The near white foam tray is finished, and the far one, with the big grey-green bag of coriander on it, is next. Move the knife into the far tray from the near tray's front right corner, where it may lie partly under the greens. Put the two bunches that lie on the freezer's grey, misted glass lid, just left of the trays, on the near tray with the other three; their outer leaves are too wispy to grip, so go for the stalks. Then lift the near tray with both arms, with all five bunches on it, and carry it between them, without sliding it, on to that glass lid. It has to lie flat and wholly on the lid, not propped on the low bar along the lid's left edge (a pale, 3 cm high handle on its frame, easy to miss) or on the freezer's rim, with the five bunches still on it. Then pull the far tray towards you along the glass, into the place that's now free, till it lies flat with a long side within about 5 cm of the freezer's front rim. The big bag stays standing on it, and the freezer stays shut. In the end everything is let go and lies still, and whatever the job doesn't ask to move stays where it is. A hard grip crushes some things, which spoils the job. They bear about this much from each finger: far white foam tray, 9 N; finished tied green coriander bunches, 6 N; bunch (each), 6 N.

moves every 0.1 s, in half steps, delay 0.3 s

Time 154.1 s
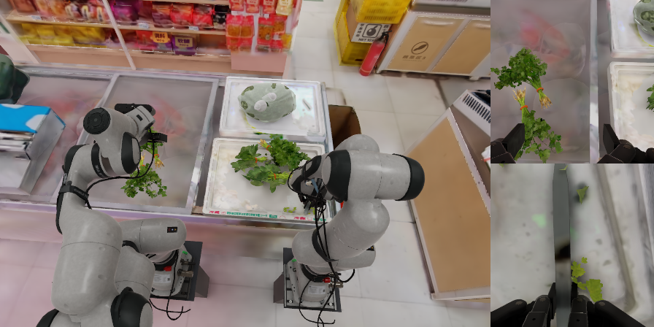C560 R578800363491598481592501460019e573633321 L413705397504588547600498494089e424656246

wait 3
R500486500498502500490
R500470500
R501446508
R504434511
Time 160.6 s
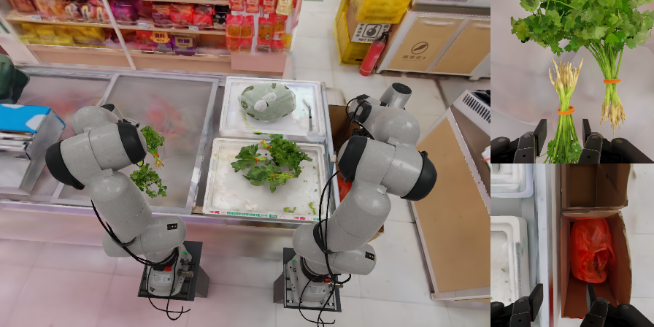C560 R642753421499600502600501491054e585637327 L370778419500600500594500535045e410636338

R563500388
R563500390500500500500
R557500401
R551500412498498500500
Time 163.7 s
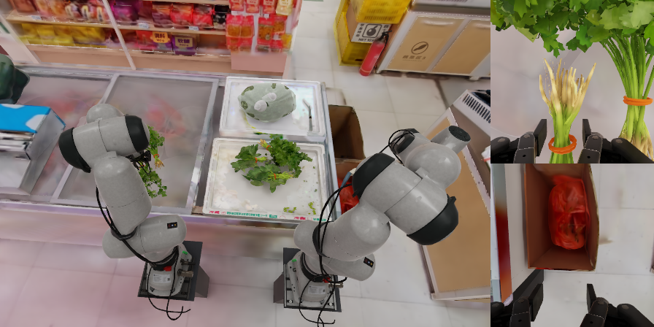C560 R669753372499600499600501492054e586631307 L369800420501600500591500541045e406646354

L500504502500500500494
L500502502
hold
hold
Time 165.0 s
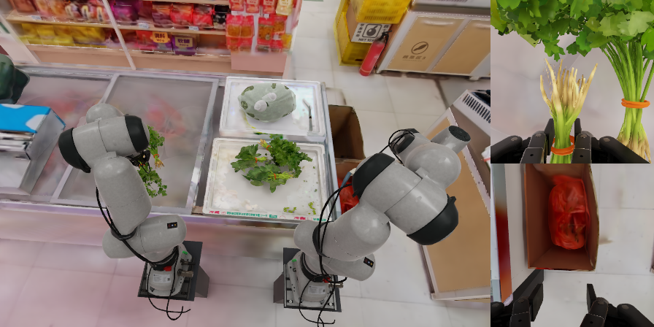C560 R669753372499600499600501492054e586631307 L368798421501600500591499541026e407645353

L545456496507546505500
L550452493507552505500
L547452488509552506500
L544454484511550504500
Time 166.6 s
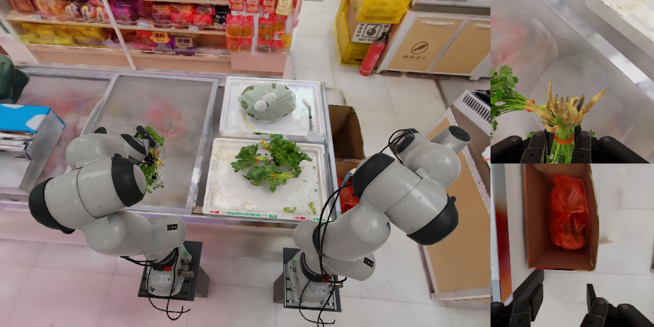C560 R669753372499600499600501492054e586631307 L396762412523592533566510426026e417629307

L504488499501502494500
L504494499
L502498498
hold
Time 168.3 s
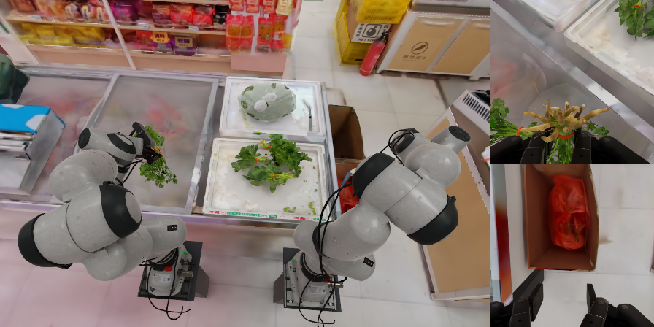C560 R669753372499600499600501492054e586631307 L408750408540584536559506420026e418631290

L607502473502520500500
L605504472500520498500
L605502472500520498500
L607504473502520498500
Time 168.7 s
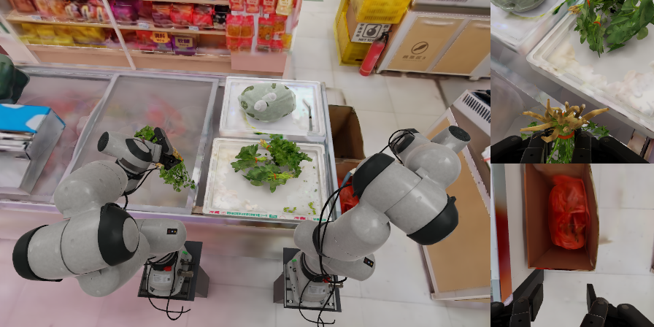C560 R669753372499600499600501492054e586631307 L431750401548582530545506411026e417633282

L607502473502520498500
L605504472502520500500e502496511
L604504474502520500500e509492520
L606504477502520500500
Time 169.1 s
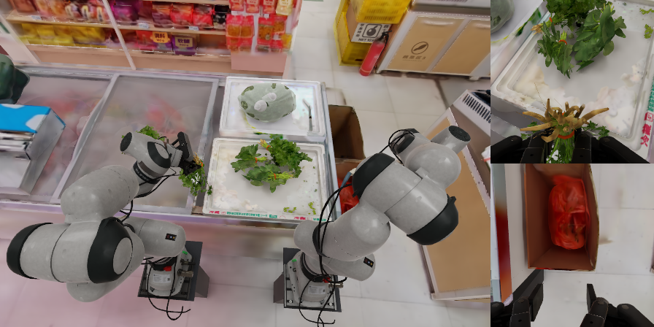C560 R669753372499600499600501492054e586631307 L454750395554581522530506405026e415634280

L606504475502520500500
L606504477502520502500
L606504475502520502500
L608506477504520503500
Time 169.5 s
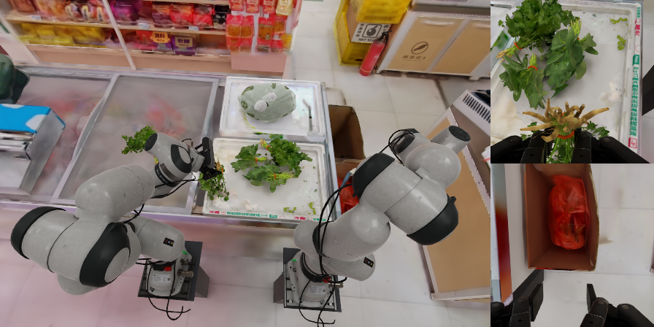C560 R669753372499600499600501492054e586631307 L477751388557581513513507401026e414633283

L606506477506520503500
L604508474506518503500
L602508476505518505500
L595516479507518505500
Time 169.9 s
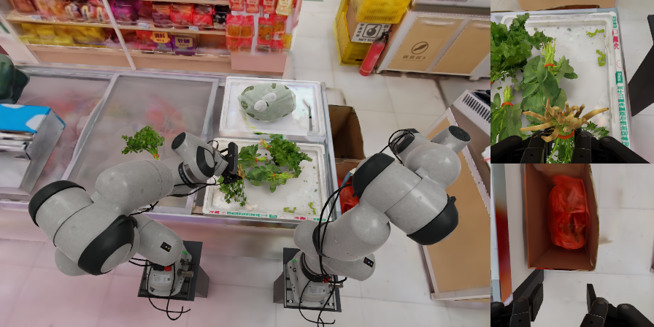C560 R669753372499600499600501492054e586631307 L500751381557582506497509400026e418631293

L591522480507518505500
L574540485506510503500
L563552491
L558552492503498505500
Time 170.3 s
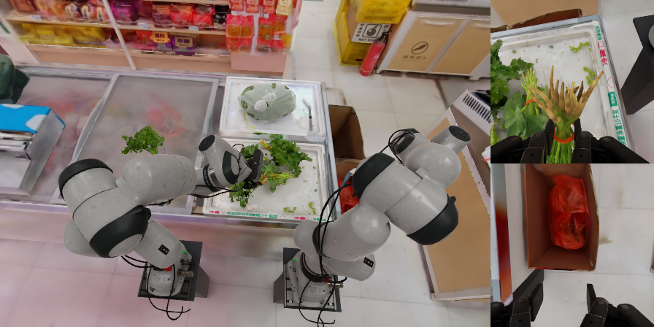C560 R669753372499600499600501492054e586631307 L521753375555584501482513403026e426630303

L565540491504498509500
L571528489504498511500
L569528488504498511500
L567532492504496513500
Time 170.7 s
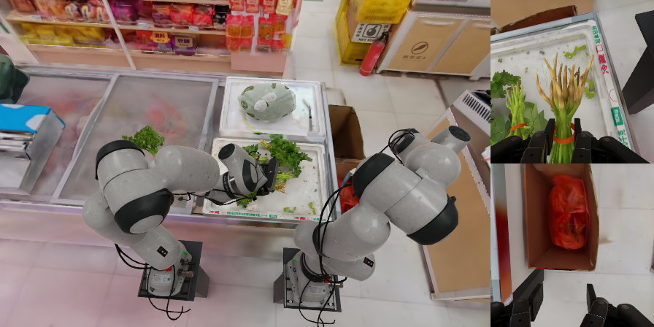C560 R669753372499600499600501492054e586631307 L534763373552585502479515404026e438631315

L565536490506496513500
L563540491505496519500
L560542493502494523500
L560546495496496524500
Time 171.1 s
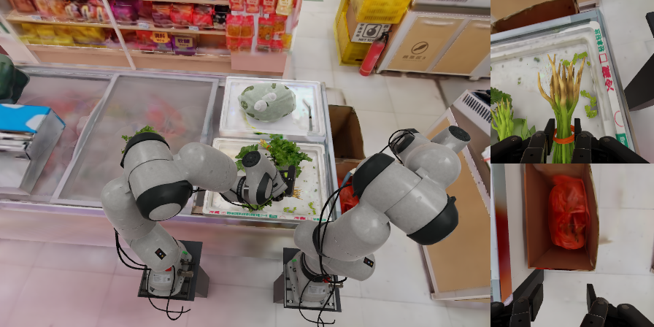C560 R669753372499600499600501492054e586631307 L548769369544589505479516404026e448636323

L562550495490496521500
L554554496491496519500
L548554495494498519500
L540554491496498522500
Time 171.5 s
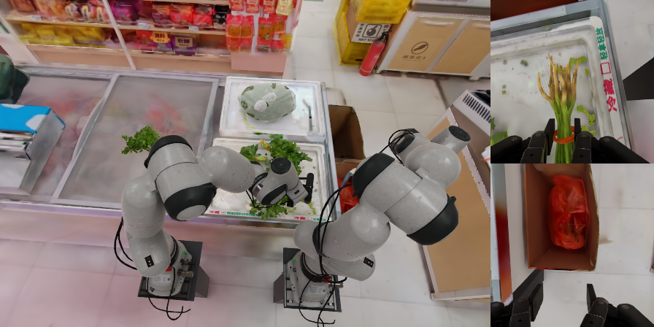C560 R669753372499600499600501492054e586631307 L561778366530595505479511403026e461642325

L533556496498498522500
L522548502501500518500
L514540501501500514500
L504522501501498508519
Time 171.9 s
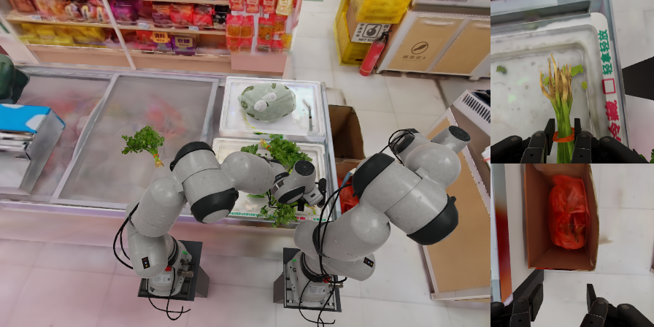C560 R669753372499600499600501492054e586631307 L569789365515599501480504402026e474652327

L502508500500500502519
L500504500500500500516
L498504498500500500506
hold
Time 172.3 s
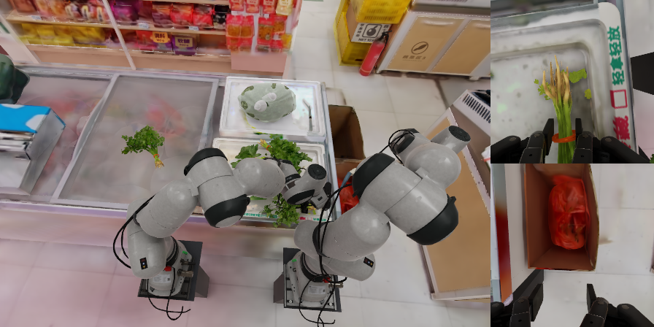C560 R669753372499600499600501492054e586631307 L572796365507600502480503402034e481658326

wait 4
L500484500
L500464500
L498428500498498500500
L496408501
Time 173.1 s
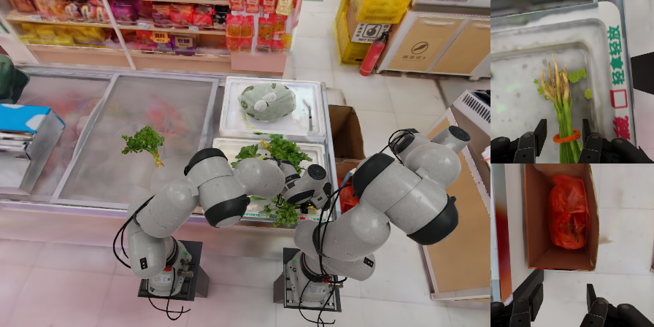C560 R669753372499600499600501492054e586631307 L572796365507600502480503402045e480658326

L489390506498482502500
L482384511497468504500
L452402540497464504500
L425426566497460504500
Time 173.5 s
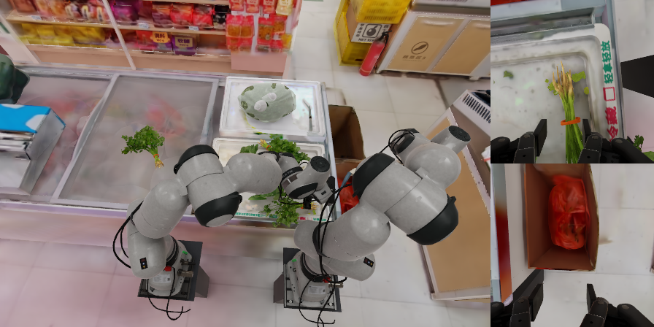C560 R669753372499600499600501492054e586631307 L572780365508600501483502401045e474651325

L403458586498460502500
L404466580498464500500
L403476574498468500500
L401482575496468501500
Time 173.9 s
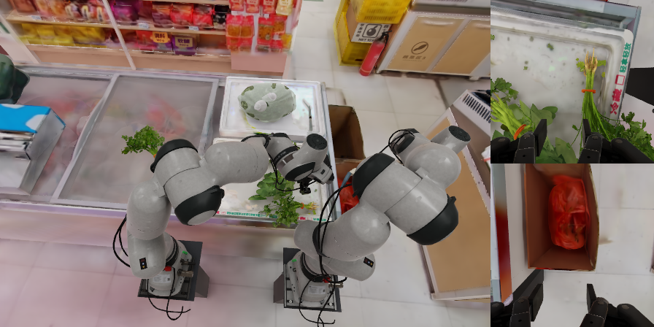C560 R669753372499600499600501492054e586631307 L561761376506600501513501401045e463643323

L397494575496466501500
L397498575498466502500
L396506568498466502500
L394508568498466500500
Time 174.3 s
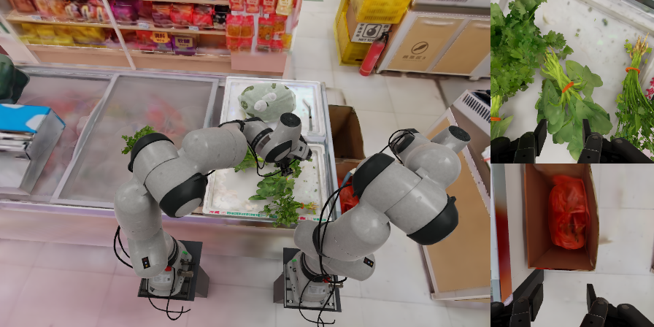C560 R669753372499600499600501492054e586631307 L539756394505600501539499408045e452638325

L392512566498466500500
L391514561498466500500
L390514557498468502500
L388514557498468502500
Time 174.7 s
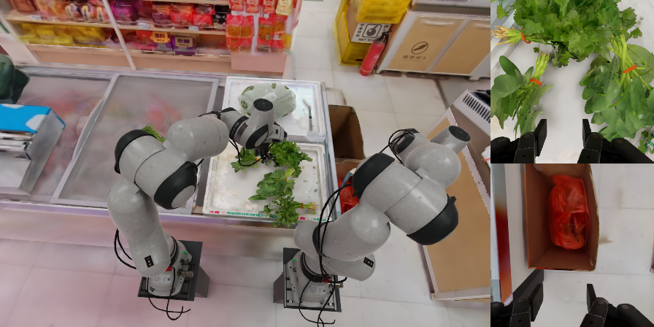C560 R669753372499600499600501492054e586631307 L516757409504600500562498422045e446636328

L385514552500466500500
L385514548500466500500
L383516540498466500500
L383514540498466500500
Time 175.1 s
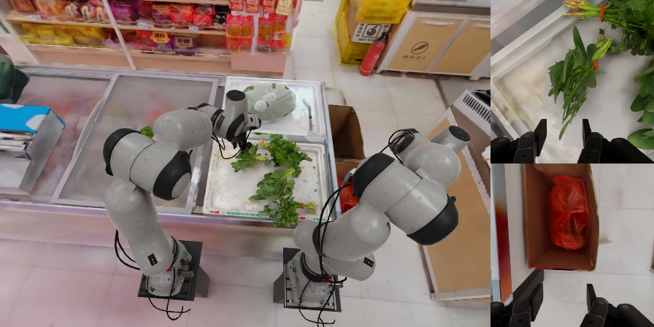C560 R669753372499600499600501492054e586631307 L492761423503600500580498440045e441635331

L380516535498466502500
L380518531498468502500
L379516527500468502500
L376516522500466500500e474502518
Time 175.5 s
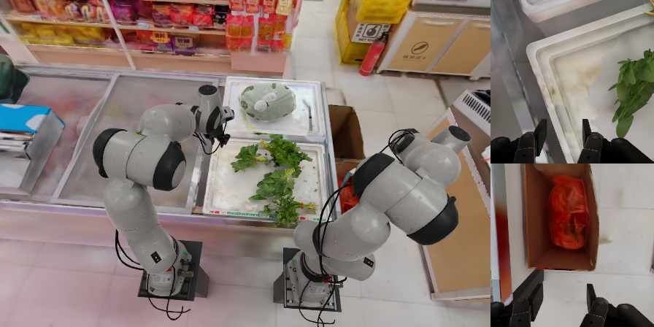C560 R669753372499600499600501492054e586631307 L465764432502600500593498464045e436635334

L375518514500466500500e472504517
L374520512500466500500
L379524506500466502500
L380526502498466502500
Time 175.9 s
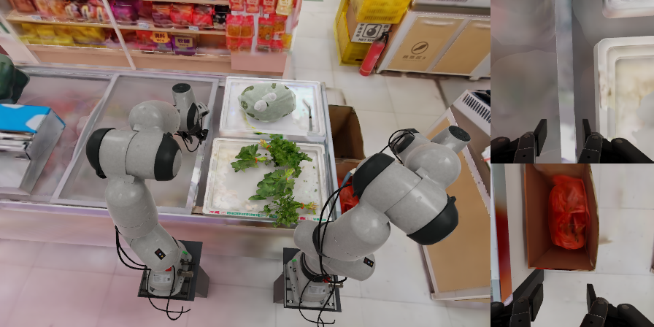C560 R669753372499600499600501492054e586631307 L438767437502600500599498490045e433636337

L377528496498466500500
L377528494500468500500
L392528490500472500500
L408526491500474502500
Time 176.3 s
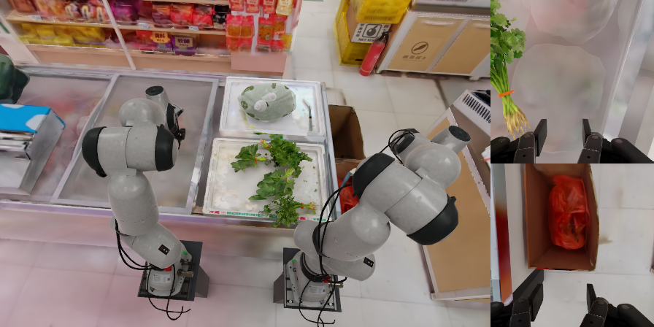C560 R669753372499600499600501492054e586631307 L411773437501600499598500517045e429638342

L438516495500482500500
L460510497500490500500
L486504499
L496502501
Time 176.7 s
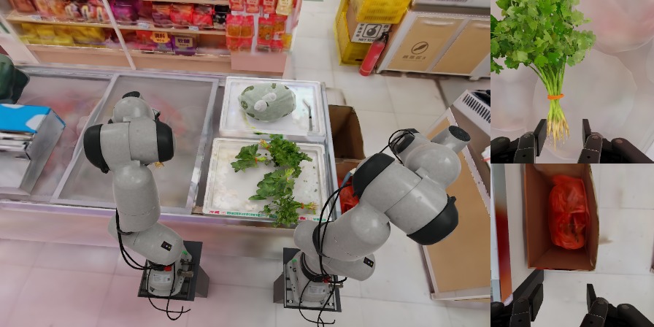C560 R669753372499600499600501492054e586631307 L388778435500600499593501538045e427640348

hold
hold
hold
L499520504
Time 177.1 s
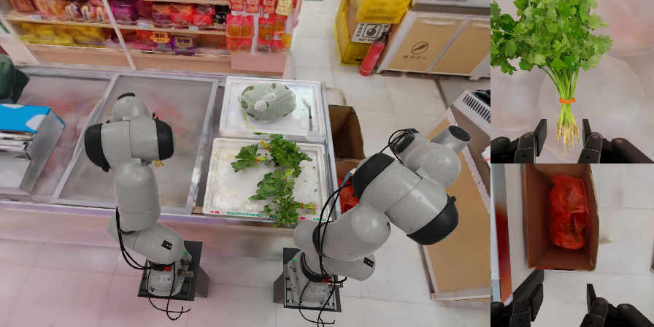C560 R669753372499600499600501492054e586631307 L385779435500600499591501541045e426642350

L499540506
L497568508502502500500
L496576509
L497570508
L499558506
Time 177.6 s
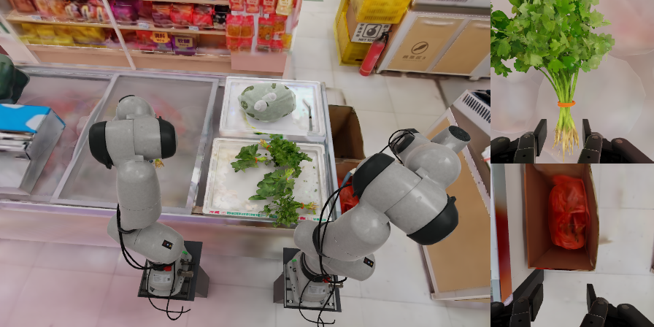C560 R669753372499600499600501492054e586631307 L385785435500600499592500540045e427644354

L501538504
L500526502
L499510504
hold
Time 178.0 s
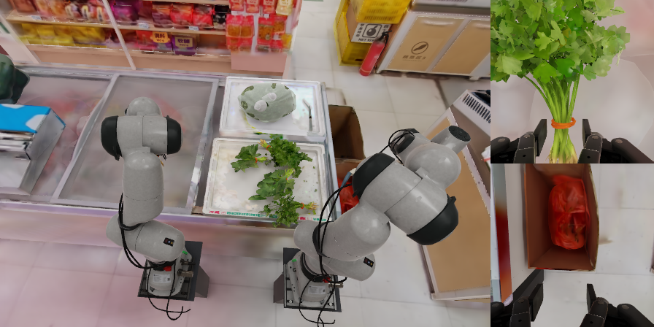C560 R669753372499600499600501492054e586631307 L385799436500600499592500540045e428651362

hold
hold
hold
L501502496500502498477
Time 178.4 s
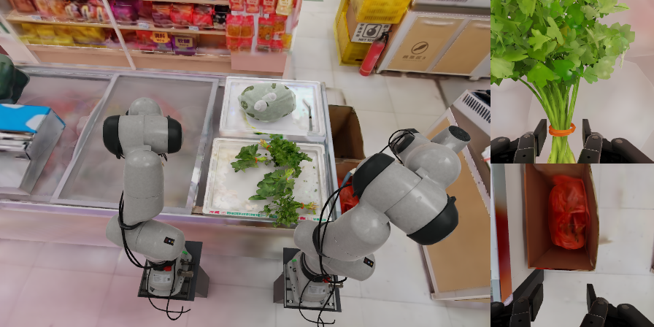C560 R669753372499600499600501492054e586631307 L384801436500600500592500540045e427653364

L499504494500502498477
L499502496500500500480
L500498500500500500490
hold
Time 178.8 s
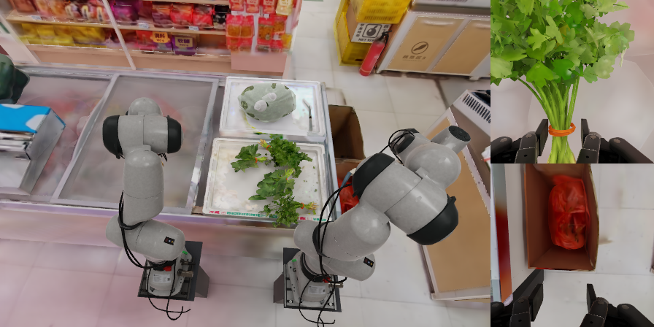C560 R669753372499600499600501492054e586631307 L384801436501600500592500539037e427653364

hold
hold
hold
hold
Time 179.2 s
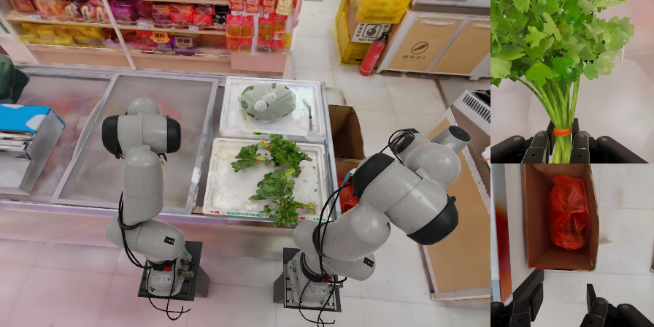C560 R669753372499600499600501492054e586631307 L384801436501600500592499539022e427653364

hold
L498488500498500502500
L498476500495498503500
L500460502485498503500
L499454504477500504500
L496440509470500497500
L494432513467498490500
L489424516464498485500
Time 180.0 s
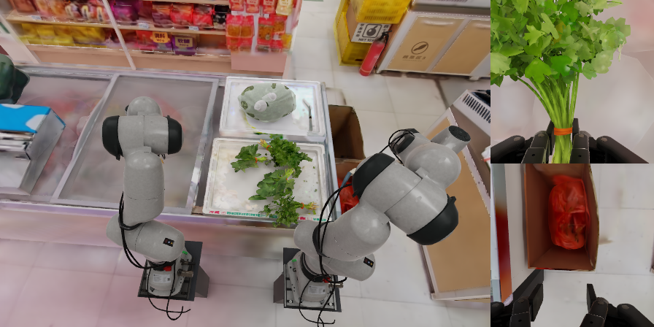C560 R669753372499600499600501492054e586631307 L384796435499600492592503540022e428652363

L488422522462498483500
L496420524462498483500
L496416524462498483500
L497404518477500490500
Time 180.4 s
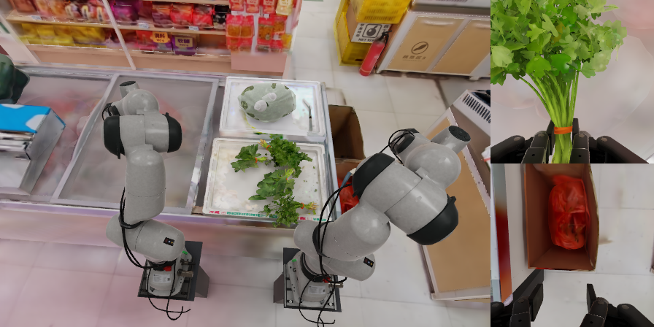C560 R669753372499600499600501492054e586631307 L383780437507595469592506539022e426655366

L497396516491500494500
L503396505
L504400499
L502436502
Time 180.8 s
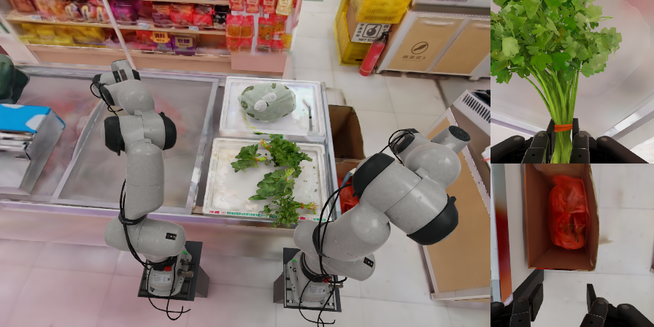C560 R669753372499600499600501492054e586631307 L382761441517585450592505539022e419665374

L504458503
L502488502e492496497
Le492496497
L502504502
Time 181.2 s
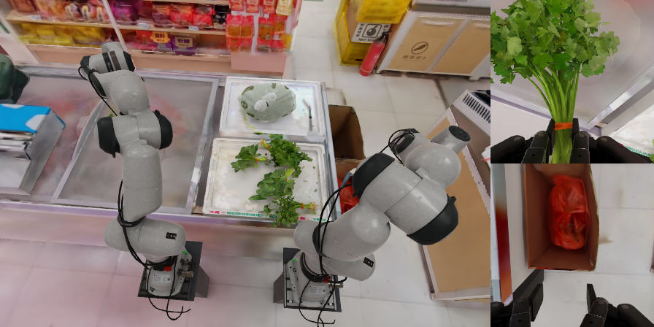C560 R669753372499600499600501492054e586631307 L382742441517585450592505540022e417661371

L504502503
L506500503
L504502503
hold
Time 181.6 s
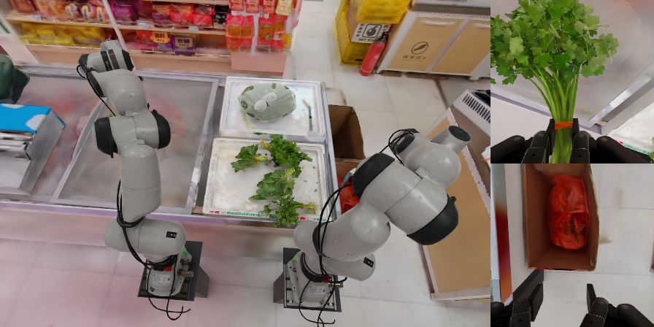C560 R669753372499600499600501492054e586631307 L382741441517584449592505540022e416661371

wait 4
L518500493500498502500
L535500486499496506500
L569500470502494502500
L588500461505492497500
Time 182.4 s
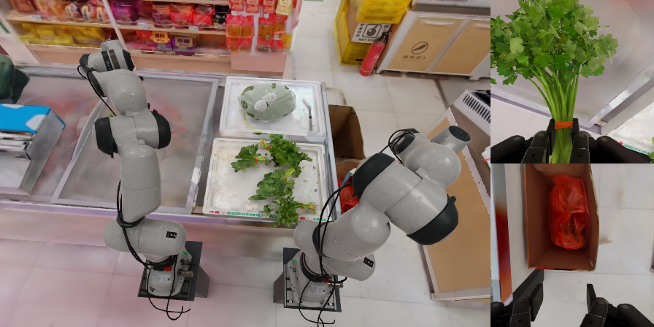C560 R669753372499600499600501492054e586631307 L382742441517585449592505540022e417660370

L598502453505490497500
L600502453504488501500
L606502456502488502500
L604502456502488500500
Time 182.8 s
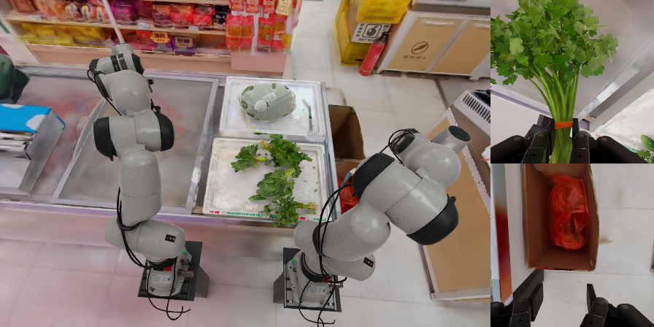C560 R669753372499600499600501492054e586631307 L397742435519585451590505544022e422651362

L600502455502488500500
L600502455504488501500
L604502456504490501500
L602502456504488501500
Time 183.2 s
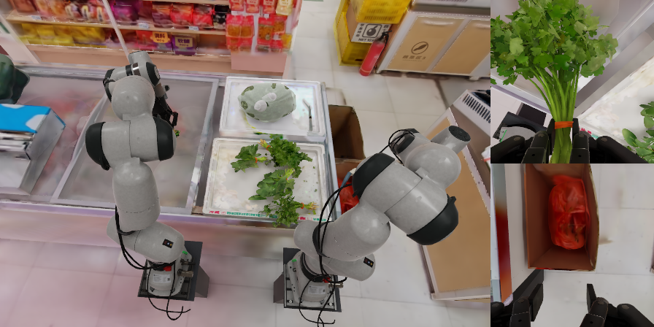C560 R669753372499600499600501492054e586631307 L420742426522586454585505552022e426641349

L602502456502488500500
L602502456504488501500
L601502458504488501500
L603502458504488501500
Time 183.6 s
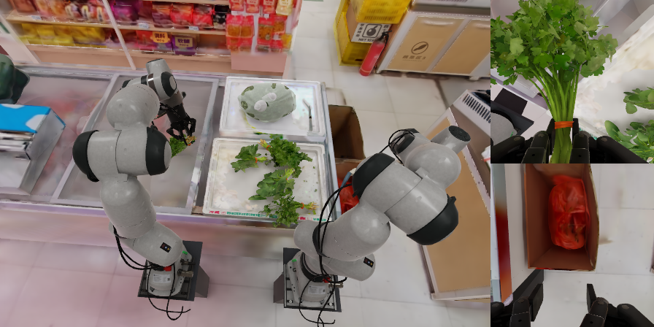C560 R669753372499600499600501492054e586631307 L442742417525587458581505558022e426635336

L601502458504488501500
L601502458504488501500
L572532464504492501500
L543560473
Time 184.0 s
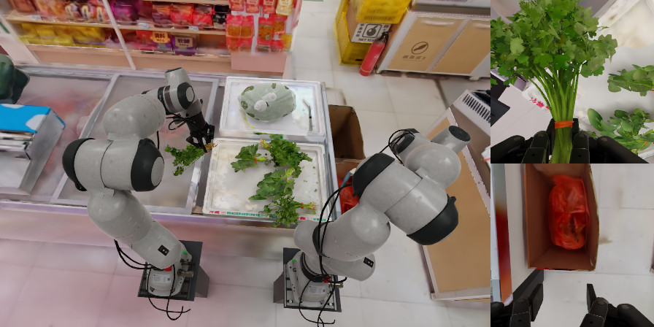C560 R669753372499600499600501492054e586631307 L464742408528588462576504565022e424632327

L532568471
L542554461502500498500
L549536452504498501500
L548534448504498501500
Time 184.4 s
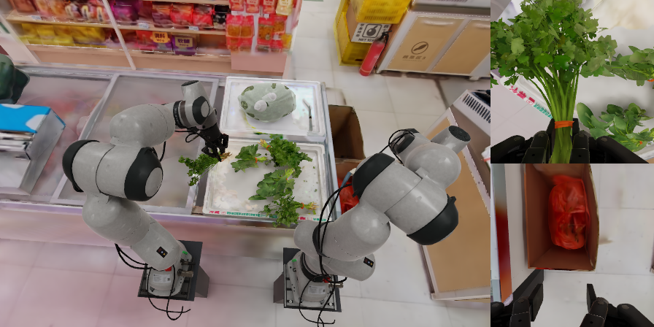C560 R669753372499600499600501492054e586631307 L477750400528589465573504568022e425631323

L548536450508500501500
L547540452509498504500
L543546453509498506500
L541550455509500508500
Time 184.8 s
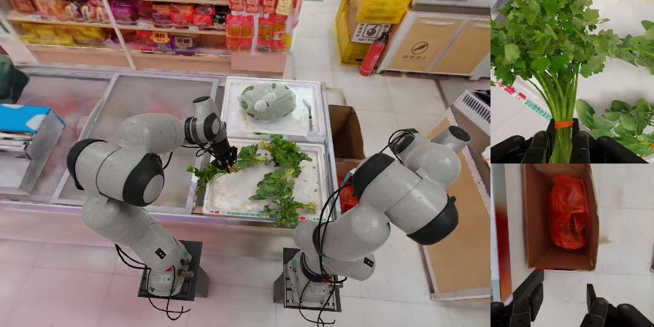C560 R669753372499600499600501492054e586631307 L487759391527591468573502568022e427631322

L537558462513498508500
L537562464516498511500
L533564465516498511500
L530564469516500513500
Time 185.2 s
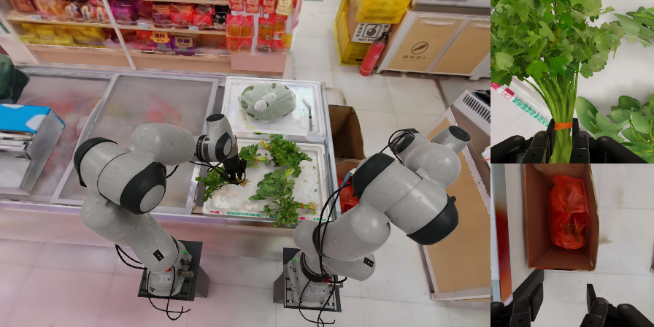C560 R669753372499600499600501492054e586631307 L496769381522594475573501568022e430631321

L524566478514500513500
L520566481512498510500
L513562486511498508500
L510560490510498510500
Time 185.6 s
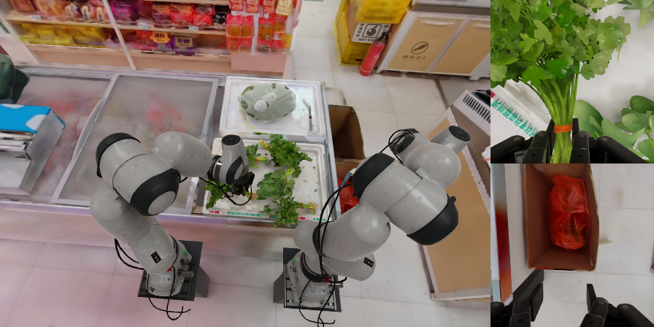C560 R669753372499600499600501492054e586631307 L503782374514598486573499568022e439633323

L507548493506498509500
L504536499507500507500e529518521
L499516504504500503523e508508514
L495504503502498500523
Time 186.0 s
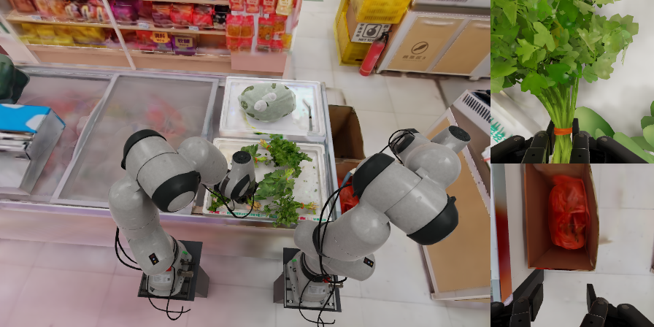C560 R669753372499600499600501492054e586631307 L506795370507600493573499568022e449637327

L496500499500500500520
L498500498500500500510
hold
hold
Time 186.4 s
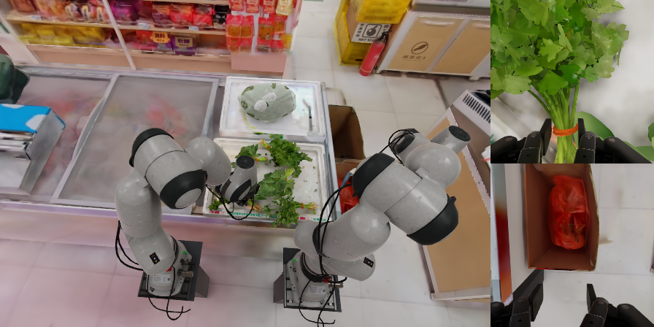C560 R669753372499600499600501492054e586631307 L506798371505600496573499569039e452639330

hold
hold
hold
R485502505 L500482500
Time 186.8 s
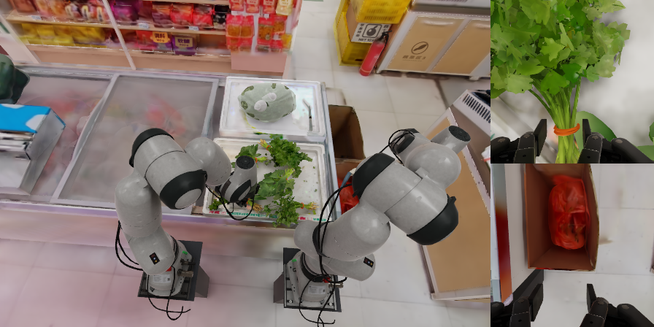C560 R669753372499600499600501492054e585631306 L506798370505600496573499569045e452638329

R468506508 L500462500
R436512517 L504434487498504502500
R417514519 L505422472498508502500
R396524524 L521442429492530499500
R387530526 L530468394489550496500
R385542526 L551490385487554494500
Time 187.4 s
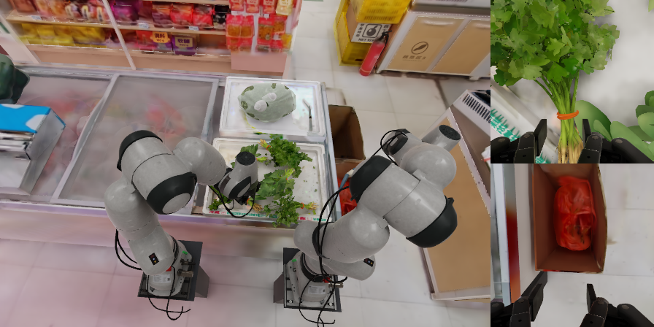C560 R660754375499600500600501492054e583631304 L507788369505600495574499567045e446635324

R389546527 L563492400487552494500
R394552525 L581498423492546499500
R395556528 L598508441498542500500
R397562528 L607516459500540500500
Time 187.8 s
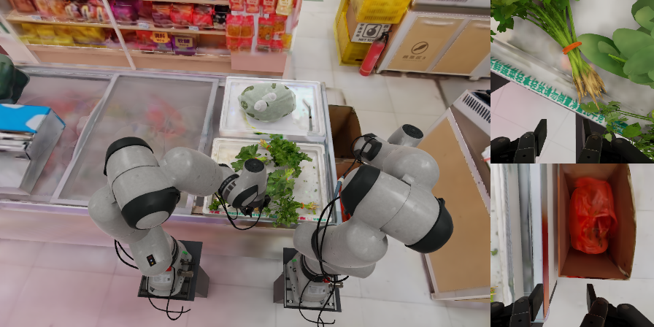C560 R636761381499600499600501492054e578630301 L515781348505599486593500536045e441632317

R399568528 L605518470498536502500
R420568524500502498500 L580512498500526502500
R440566519 L558508515500518502500
R474554509 L524504535500510502500
